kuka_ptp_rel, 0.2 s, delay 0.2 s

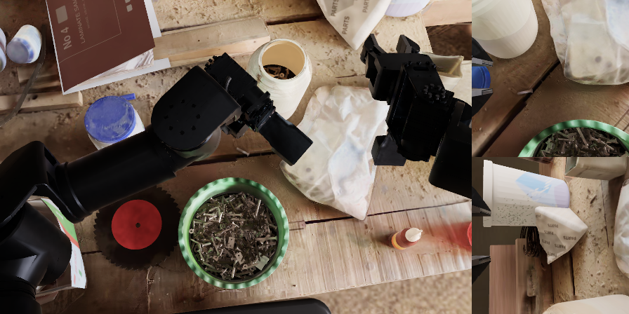R joints -90 -68 103 -123 71 -3 61, 546 -262 267, 86 -12 -50, 14 99 0, 44. L joints -65 18 -77 -91 -30 20 -89, 482 -21 142, 13 -6 -99, -65 75 -13, 25. Camera 191 23 898, 29 -3 -96, -10 -99 0

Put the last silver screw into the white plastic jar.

R: GRIP(45.0)
L: PTP_REL {A1 1.02, A2 -1.90, A3 -2.14, A4 5.02, A5 1.84, A6 0.79, A7 3.24}
L: GRIP(25.8)
